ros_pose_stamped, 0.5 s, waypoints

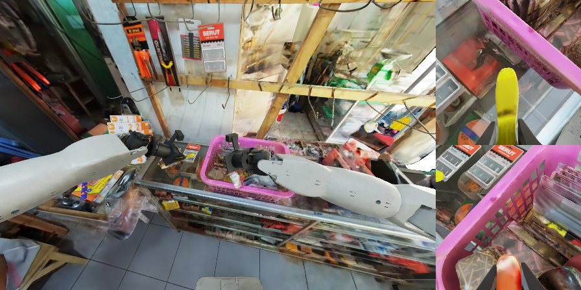R 532 33 206, 58 46 -67, 48 -86 -17, 17. L 568 230 189, 35 -55 -76, -84 -54 1, 17. Base. Head 0 46. Camera 158 61 679, 70 1 -71, 0 -100 -1
right_pose: {position: {x: 0.5320, y: 0.0333, z: 0.2065}, orientation: {x: -0.892, y: -0.199, z: -0.366, w: 0.178}}
right_gripper: {position: 0.0172}
left_pose: {position: {x: 0.5682, y: 0.2299, z: 0.1886}, orientation: {x: 0.825, y: -0.448, z: 0.301, w: 0.169}}
left_gripper: {position: 0.0170}
base: {forward: 0.0000, left: 0.0000, turn_left: 0.000}
head: {pan: 0.000, tilt: 0.796}

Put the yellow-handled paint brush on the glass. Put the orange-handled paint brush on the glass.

right_pose: {position: {x: 0.5278, y: 0.0823, z: 0.2092}, orientation: {x: -0.878, y: -0.259, z: -0.357, w: 0.186}}
right_gripper: {position: 0.0000}
left_pose: {position: {x: 0.5818, y: 0.2855, z: 0.1642}, orientation: {x: 0.816, y: -0.459, z: 0.305, w: 0.173}}
left_gripper: {position: 0.0000}
base: {forward: 0.0000, left: 0.0000, turn_left: 0.001}
